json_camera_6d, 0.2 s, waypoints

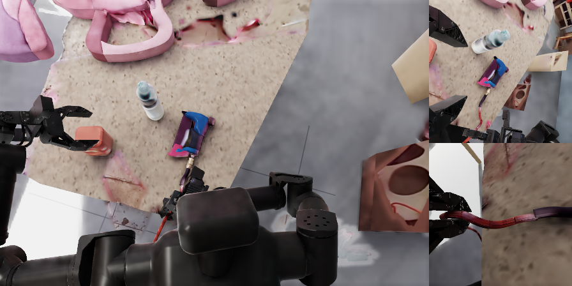R -181 271 1123, -47 47 75, 83 53 18, 11. L -378 -46 960, 67 -1 74, 33 90 -29, 92. Camera 1209, -1 -31 -95
{"right": {"position": [-0.181, 0.271, 1.123], "rotation": [0.310, -0.702, 0.641, 0.828, 0.531, 0.180], "gripper": 0.011}, "left": {"position": [-0.378, -0.046, 0.960], "rotation": [0.661, -0.440, -0.608, 0.331, 0.898, -0.291], "gripper": 0.092}}

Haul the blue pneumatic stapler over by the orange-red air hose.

{"right": {"position": [-0.182, 0.269, 1.125], "rotation": [0.311, -0.702, 0.641, 0.829, 0.530, 0.179], "gripper": 0.009}, "left": {"position": [-0.378, -0.046, 0.959], "rotation": [0.654, -0.449, -0.609, 0.344, 0.893, -0.289], "gripper": 0.093}}
